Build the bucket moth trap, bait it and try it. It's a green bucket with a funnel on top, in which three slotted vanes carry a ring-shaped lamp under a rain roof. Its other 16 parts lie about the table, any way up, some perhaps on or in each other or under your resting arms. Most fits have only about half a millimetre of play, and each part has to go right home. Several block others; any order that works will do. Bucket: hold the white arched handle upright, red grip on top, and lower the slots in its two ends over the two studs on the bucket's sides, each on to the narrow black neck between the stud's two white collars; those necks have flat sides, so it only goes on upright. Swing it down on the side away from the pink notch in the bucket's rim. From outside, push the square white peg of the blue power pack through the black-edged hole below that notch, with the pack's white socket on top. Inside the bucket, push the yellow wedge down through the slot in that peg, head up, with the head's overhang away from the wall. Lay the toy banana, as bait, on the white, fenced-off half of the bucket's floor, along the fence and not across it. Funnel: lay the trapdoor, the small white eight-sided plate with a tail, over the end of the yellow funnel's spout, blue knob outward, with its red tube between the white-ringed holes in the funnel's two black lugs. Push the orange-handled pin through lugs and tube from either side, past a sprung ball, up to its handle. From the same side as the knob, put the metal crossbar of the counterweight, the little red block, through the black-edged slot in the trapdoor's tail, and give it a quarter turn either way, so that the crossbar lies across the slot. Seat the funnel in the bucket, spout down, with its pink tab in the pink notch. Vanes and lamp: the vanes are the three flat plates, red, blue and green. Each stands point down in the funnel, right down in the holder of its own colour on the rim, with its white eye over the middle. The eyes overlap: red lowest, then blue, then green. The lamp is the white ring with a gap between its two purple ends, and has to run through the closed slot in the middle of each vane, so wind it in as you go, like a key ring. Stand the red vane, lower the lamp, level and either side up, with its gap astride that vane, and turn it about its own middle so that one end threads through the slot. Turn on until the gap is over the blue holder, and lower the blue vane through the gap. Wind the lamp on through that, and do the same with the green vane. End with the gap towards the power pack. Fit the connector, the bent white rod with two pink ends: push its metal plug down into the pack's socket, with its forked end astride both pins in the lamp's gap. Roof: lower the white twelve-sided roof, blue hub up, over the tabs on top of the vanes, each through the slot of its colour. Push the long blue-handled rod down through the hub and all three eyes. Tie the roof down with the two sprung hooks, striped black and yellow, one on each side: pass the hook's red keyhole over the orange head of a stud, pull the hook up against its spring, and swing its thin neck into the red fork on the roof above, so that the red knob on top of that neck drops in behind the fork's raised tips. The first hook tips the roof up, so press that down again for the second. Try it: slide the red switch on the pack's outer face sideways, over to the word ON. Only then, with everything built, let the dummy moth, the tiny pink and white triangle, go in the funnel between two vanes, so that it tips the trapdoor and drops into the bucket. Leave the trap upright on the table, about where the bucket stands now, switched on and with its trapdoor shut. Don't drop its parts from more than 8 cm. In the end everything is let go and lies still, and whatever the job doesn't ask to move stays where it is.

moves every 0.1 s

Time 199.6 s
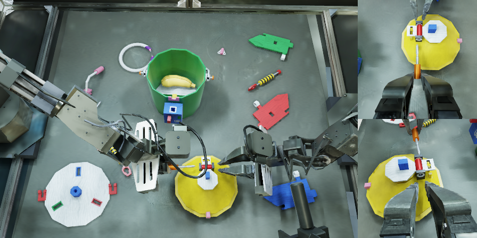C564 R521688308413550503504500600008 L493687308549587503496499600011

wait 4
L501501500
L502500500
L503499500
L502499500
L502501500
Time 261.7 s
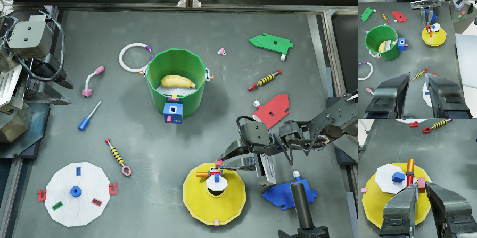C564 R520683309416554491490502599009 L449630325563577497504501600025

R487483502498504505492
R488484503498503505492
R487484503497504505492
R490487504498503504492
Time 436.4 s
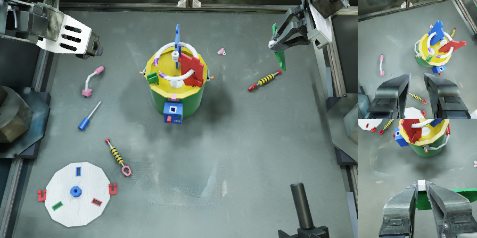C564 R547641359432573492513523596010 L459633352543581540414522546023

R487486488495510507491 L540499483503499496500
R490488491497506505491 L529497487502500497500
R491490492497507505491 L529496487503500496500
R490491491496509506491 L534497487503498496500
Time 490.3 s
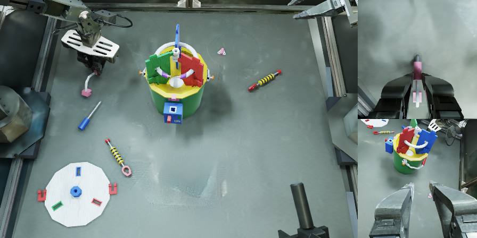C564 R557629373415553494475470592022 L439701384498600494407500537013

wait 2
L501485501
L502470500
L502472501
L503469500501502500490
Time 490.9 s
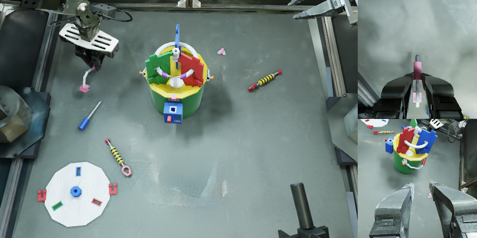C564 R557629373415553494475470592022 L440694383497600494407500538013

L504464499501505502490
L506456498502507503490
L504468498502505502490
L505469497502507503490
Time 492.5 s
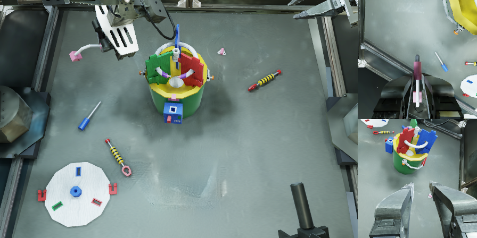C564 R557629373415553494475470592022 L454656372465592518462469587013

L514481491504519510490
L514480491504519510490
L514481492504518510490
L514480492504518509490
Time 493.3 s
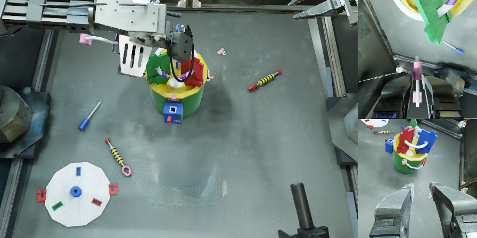C564 R557629373415553494475470592022 L465645364458580543518461590013

L515479492504518509490
L515479492504518508490
L515479491504518509490
L514479491504518508490
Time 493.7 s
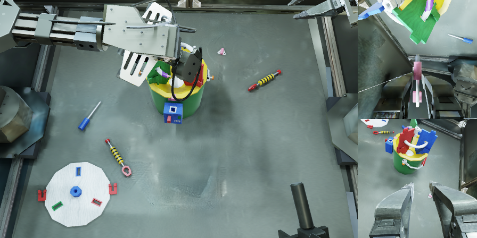C564 R557629373415553494475470592022 L470639360460573556544462581013

L514479491504518508490
L514479491504518508490
R494501497502504506540 L514479492504518508490
R488502495505507513540 L514478492504518508490
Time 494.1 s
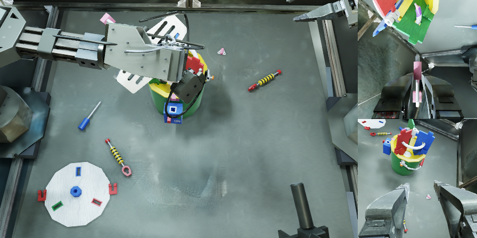C564 R556629373413549498479467592045 L476633356467566567568467566013

R482504491506509517528 L514478492504518508490
R479506488505508518509 L515478491504518508490
R475507485503509518500 L514478491504518508490
R471508484501510517500 L514478491504518508490
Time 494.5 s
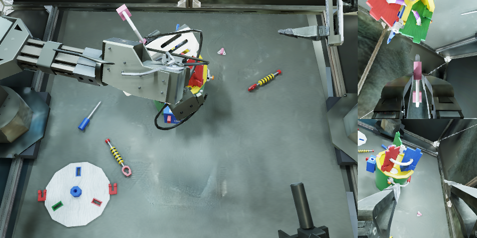C564 R548630370405528512498456590063 L482628352476560576585476546013

R467510481499510511500 L514482491504518507490
R466513480495511506500 L515486491504518507490
R466516480494512497500 L515492492503519507490
R468520481492513489500 L515498492503519507490
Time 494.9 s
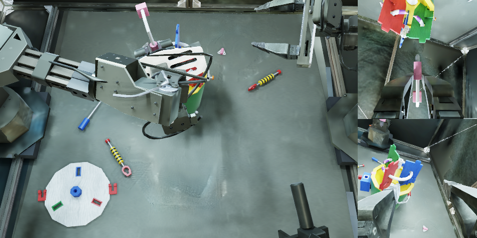C564 R536633364406522524513458590063 L487625348489556582596485523013

R471514483494513485500 L514512492503518508490
R474509487495512483500 L513523492504518508490
R480505489495510485500 L509531495503514506490
R484503490495508487500 L505533498502510504490
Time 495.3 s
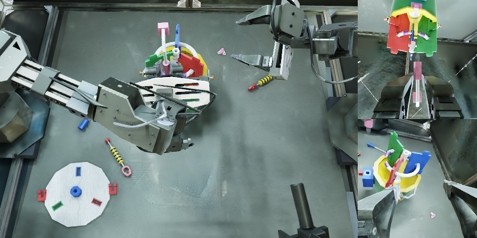C564 R528637361415540535518461590063 L492634344500553585600494504013

R486501491497507489500 L503534500501507502490
R490497493498504493500 L501522501501505501490
R490497492498503493500 L500524501501504501490
R490497493498504492500 L501530500501504502490
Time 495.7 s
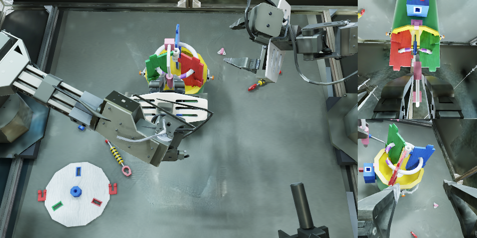C564 R524639359425553540521463590063 L494646343505552585600498496013

R488498491498504491500 L502537500501505502490
R491497492499502494500 L500526501501503501490
R491496492498503493500 L500522501501502501490
R490496492497504492500 L499521502501501501490
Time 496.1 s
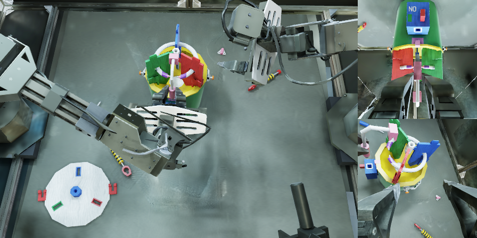C564 R521640358434563541523464591063 L495656342507552585600500492013

R490496491497503491500 L499523501501502501490
R492494493499502494500 L498515502
R492495493498502494500 L498512503
R491495492497502493500 L498511503
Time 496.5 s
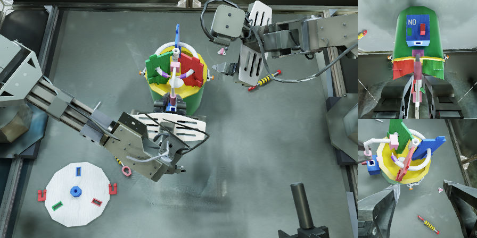C564 R519641357443571542523465591063 L495662342508552585599501490013

R490495493497503492500 L498510503
R492493493498502495500 L497507503
R493494494498501495500 L497504503
R493494493497501494500 L497504503
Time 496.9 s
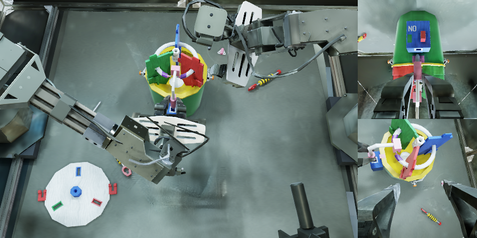C564 R516642355454579540523468592063 L495666342508552585599501490013

R491493493496502494500 L497503503
R492494494496502494500 L497503503
R494492497498501497500 L497501504
R497492500 L497500503
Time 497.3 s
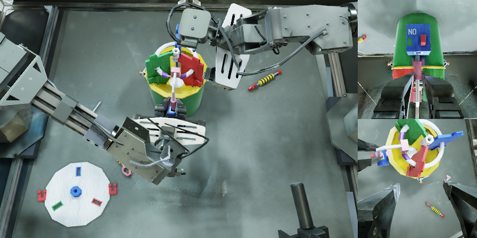C564 R514643352462585536523471593063 L495667342508552585599501490013

R498491502 L497499504
R498490503502500502500 L497498503
R499491503502500502500 L497498503
R499491502502499503500 L497498503
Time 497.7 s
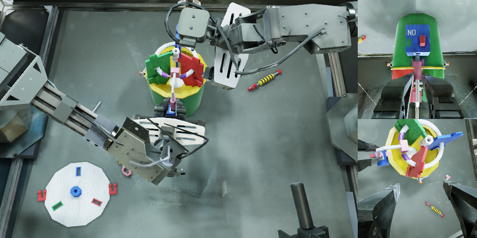C564 R514643353462585536523470593063 L495668342508552585599501490013

R499492502 L498497502
R500493501 L499497502
R501496501 L500496502
L500496501
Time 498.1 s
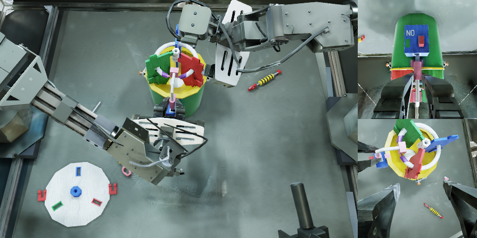C564 R514641353460584537523470592063 L494668342508551585599501490013

L500496501
L500497500
L500498501
hold
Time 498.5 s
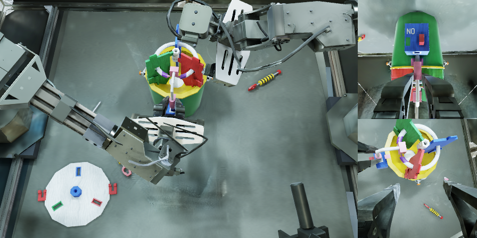C564 R514641353460584537523470592063 L494667342508552585599501490013

hold
hold
hold
hold
hold
R500502500
R500503500
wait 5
R503501499499506497500
R506501498498511494500
R508500496498514492500
R507498494498515492500
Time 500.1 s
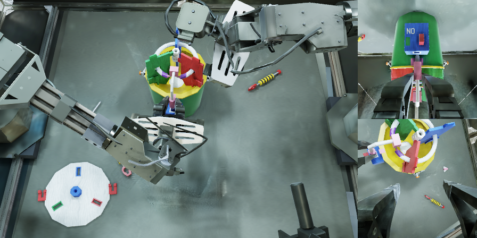C564 R517642353471587540533470589063 L494667342508551585599501490013

R504497494498510495500
R503496495498510496500
R504498494498511495500
R503498494498509496500
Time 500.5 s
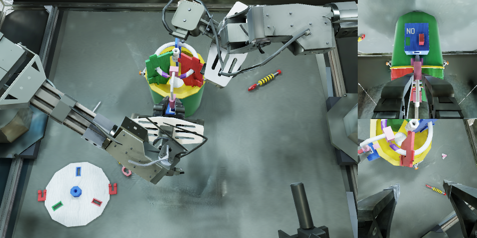C564 R519642352483589541542469585063 L494667342508551585599501490013

R501498494499504498500
R499497496
R498497497
R498497497
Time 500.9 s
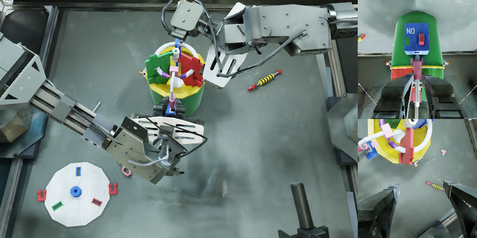C564 R519642352485590541544469584063 L494667342508551585599501490013

R498497497
R498498497
R499498498
hold
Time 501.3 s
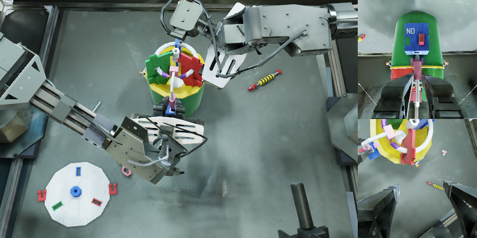C564 R519641351485590541544469584063 L494667342508551585600501490013

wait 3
L500501500500498500490
L500502500
L501502500500497501490
L502502500
L502504499
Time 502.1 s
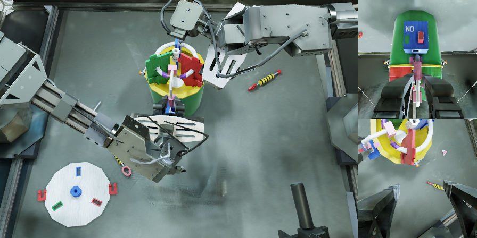C564 R519641351485590541544469584063 L494666343506551586600500493013

L502506498
L502505498
L502506498
L502504498
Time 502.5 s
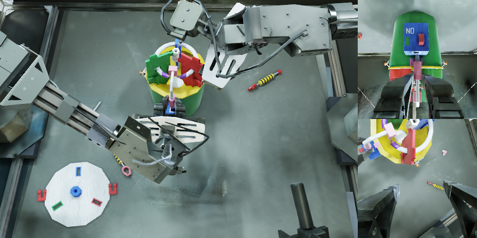C564 R519641351485590541544469584063 L494668343505551586600501493013

L501503498
L501502499
L500503499
L500503499
L500503498
L501504499
L500503499
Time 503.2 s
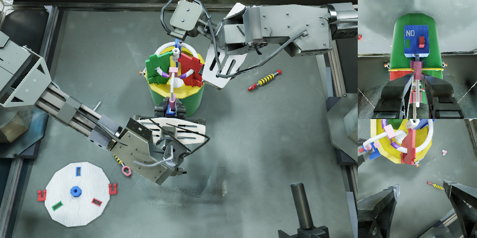C564 R519641351485590541544469584063 L494668343505551586600501493013

L500504499
L500504498
L500505499
L499504499
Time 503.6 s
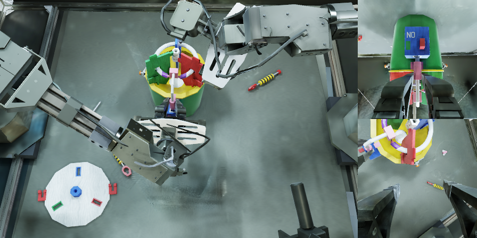C564 R519641351485590541544469584063 L494669343505551586600501493013

L499503499
L499502499
L499502499
L499502499
L499502500
hold
L499501500
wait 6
L500501500
L500502500
L500503500
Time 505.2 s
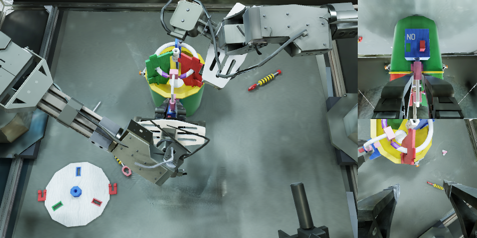C564 R519641351485590541544469584063 L494670343505552586600501493013

L500503500
L500504500
L500504501
L499504500
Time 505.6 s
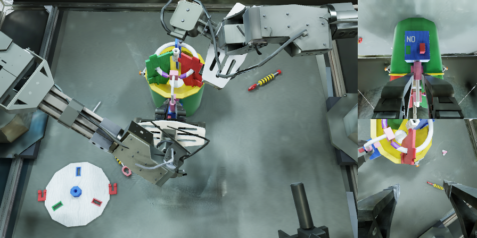C564 R519641351485590541544469584063 L494671342505551586600501493013

L500504500
L500502500
hold
hold
hold
L499502500
hold
L499502500
hold
L500502500
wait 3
L500501501500500500516
L500501500500500500516
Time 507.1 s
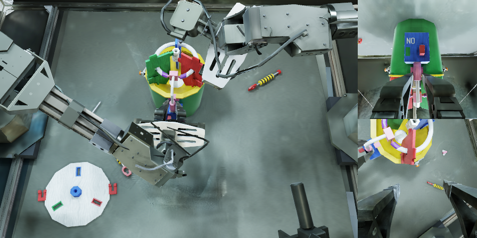C564 R519641351485590541544469584063 L494672342505551586600502493021

L500501500499500500512
L501496501
L500496501
L501495501
L501496501
L501496500
L501496501
L500496500
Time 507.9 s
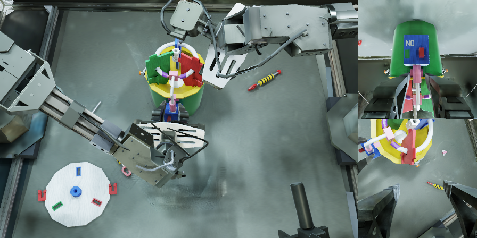C564 R519641351485590541544469584063 L494673342505552586600502493027

L500497500
L500498500
hold
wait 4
L500493490
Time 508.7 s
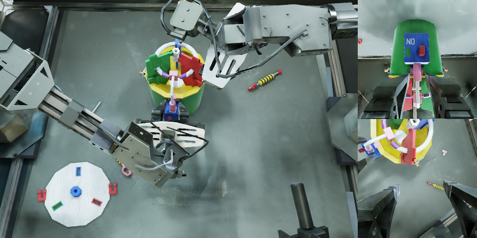C564 R519641351485590541544469584063 L494672342505551586600501493027

L499488479
L493488471495499499500
L487493466491499499500
L479498466484499499518
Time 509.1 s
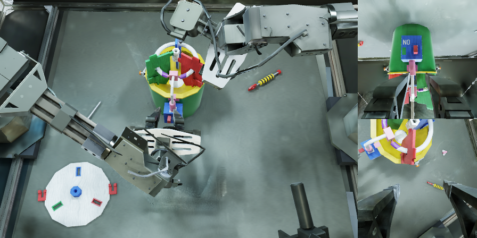C564 R519641351485590541544469584063 L491670336504555584600502494027

L473503468481499498518
L478504478485499499510
L476508479484499499500
L470512478481499500500
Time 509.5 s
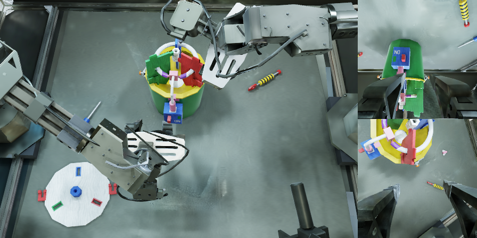C564 R519641351485590541544469584063 L482670328503572569600499497045

L465514476478499500500
L464514474478499500500
L463516475477498500500
L463517475477498500500
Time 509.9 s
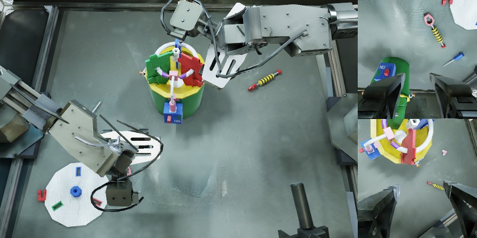C564 R519641351485590541544469584063 L469674321502588548600498500045

L463517476477498500500
L463517475477498501500
L463518475477498501500
L462517475477498501500
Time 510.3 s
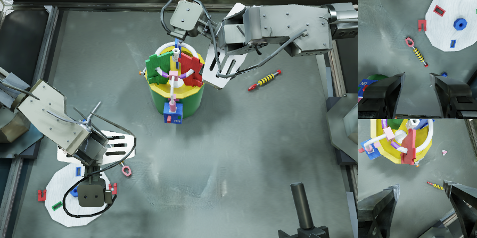C564 R519641351485590541544469584063 L457678314502598522600497504045

L463517475477498501500
L462518475477499501500
L463519475477498501500
L466519477479498501500
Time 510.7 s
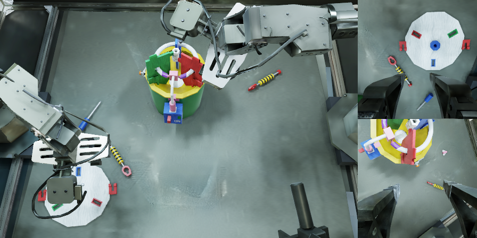C564 R519641351485590541544469584063 L444682307503600495600498505045

L476515483485498502500
L481516485488498502500
L483518487490498502500
L485518487490498502500
